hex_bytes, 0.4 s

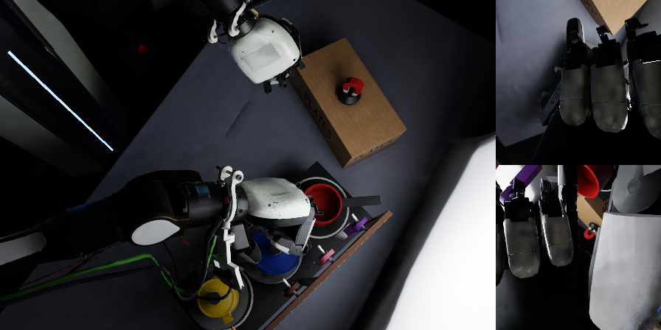R 44 651 58, 0 100 0, -92 0 -40, 52, tips 44 109 71, 47 32 77, 22 74 7, 36 73 -8, 46 74 -26. L 34 633 410, -23 94 25, 65 34 -68, 91, tips 43 -127 68, 42 -7 73, 24 -71 8, 36 -69 -6, 50 -67 -21. Camera 833, 0 96 28, 100 0 0

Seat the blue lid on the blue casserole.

8278018908008008007CE80080080080080080080080080080080080080080080080080080080080080004F800800800800800800800800800800800800800800800
